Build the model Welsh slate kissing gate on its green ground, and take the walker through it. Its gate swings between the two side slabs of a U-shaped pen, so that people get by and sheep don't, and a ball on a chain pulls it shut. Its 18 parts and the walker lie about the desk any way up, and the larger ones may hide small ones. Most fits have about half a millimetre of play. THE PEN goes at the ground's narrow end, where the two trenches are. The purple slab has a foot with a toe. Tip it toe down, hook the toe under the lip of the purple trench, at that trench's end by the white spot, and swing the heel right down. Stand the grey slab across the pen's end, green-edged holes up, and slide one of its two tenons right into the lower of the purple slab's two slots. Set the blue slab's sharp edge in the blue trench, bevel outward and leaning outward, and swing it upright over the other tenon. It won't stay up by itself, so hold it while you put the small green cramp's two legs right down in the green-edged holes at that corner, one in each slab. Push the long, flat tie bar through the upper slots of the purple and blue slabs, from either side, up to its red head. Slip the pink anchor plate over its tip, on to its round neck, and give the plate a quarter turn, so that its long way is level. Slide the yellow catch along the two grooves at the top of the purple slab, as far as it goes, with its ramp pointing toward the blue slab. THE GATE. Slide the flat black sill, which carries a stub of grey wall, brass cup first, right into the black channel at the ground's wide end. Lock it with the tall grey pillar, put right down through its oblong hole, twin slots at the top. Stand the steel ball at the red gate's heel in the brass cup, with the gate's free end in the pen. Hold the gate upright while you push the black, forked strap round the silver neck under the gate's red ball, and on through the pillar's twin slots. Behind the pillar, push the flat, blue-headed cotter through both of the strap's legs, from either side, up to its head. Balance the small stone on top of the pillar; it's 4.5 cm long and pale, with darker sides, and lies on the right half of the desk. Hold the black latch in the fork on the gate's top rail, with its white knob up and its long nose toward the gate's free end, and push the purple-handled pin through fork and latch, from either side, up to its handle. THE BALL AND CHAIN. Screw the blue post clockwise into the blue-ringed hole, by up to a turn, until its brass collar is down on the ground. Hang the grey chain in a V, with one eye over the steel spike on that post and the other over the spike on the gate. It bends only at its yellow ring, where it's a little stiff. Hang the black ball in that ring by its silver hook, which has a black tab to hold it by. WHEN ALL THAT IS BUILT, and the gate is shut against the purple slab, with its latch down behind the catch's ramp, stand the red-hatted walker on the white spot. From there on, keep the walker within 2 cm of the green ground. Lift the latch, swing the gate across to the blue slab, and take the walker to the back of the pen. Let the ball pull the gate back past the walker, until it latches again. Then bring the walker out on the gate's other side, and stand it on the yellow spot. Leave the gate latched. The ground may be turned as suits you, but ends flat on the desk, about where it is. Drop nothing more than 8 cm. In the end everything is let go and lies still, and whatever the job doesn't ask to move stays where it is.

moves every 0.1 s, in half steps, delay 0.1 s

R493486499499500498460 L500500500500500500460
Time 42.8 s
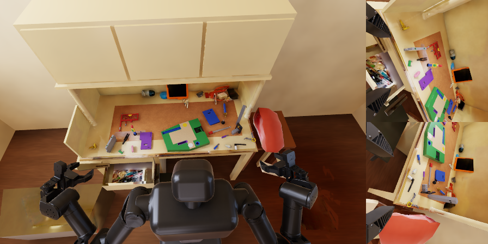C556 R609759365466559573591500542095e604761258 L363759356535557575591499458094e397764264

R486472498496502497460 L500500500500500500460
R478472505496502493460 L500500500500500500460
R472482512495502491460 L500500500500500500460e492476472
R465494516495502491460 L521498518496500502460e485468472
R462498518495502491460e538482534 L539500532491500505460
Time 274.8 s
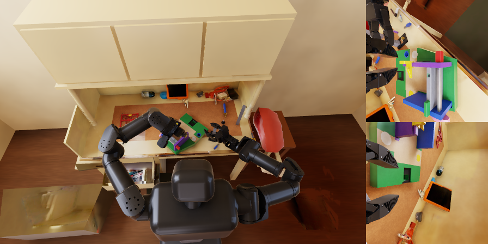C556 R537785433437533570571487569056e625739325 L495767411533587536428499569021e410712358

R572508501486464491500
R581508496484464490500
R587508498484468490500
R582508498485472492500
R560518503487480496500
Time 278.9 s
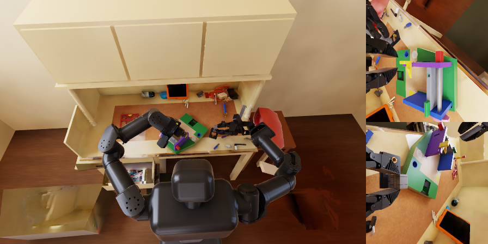C556 R552791433418549529533500594032e621737334 L495767411533587536428499569021e410712358

R499494503
R499494503
R499494503
R499494503
R499496503
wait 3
R496486518500506500490 L486492512495488487500
R490472537500512500490 L471484526491478473500
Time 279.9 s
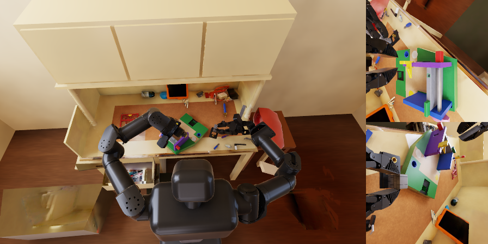C556 R552790434418549530534500594032e621737334 L495767412534587536427501568021e409713357

R473470561500518500490 L458492540485470463500
R462480578500522500490 L458504545484466456500
R447492598500528500490 L452514550482460453500
R442498614502532499490 L448518552482460453500
R437508612501532502490 L447522555481458451500
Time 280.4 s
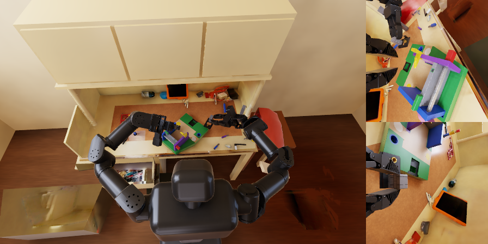C556 R544786453427550546553499585032e613739343 L485766422553576538418536543021e397721348

R440516606500530500490 L446524557479456448500
R457532570500522500490 L446530557480458449500e480560461
R468538539500514500490 L446532557481458451500e487558466
R489548513499508498490 L446534557479458448500
R489546497 L442536562479456448500
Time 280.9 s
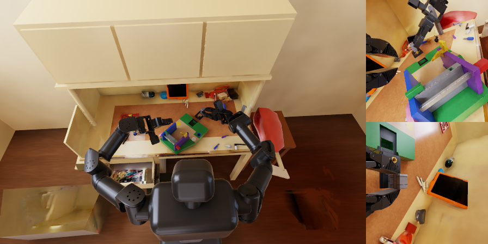C556 R532791472437549560569499573032e597743355 L473770437568554550435576506021e391734338

R498530492 L445544563480456449500
R500516496 L450546560481458451500
L468548546483470464500
L480544535489480474500
L492522520495490487500
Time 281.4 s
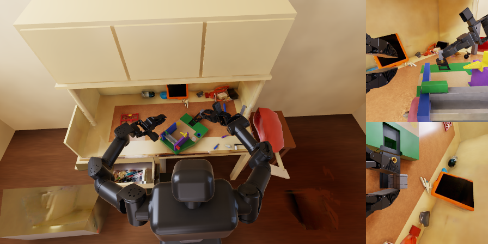C556 R532796471438550560569499572032e595745355 L462779450567537564470593478021e392743335

L495510507
hold
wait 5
R498496496
R497492495
R498494496
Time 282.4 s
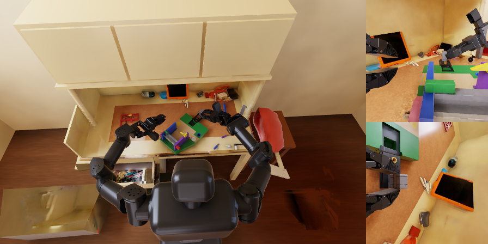C556 R531796471438550560569499572032e595745355 L461782453566534567476594475021e394745335

hold
hold
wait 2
R502498499
hold
hold
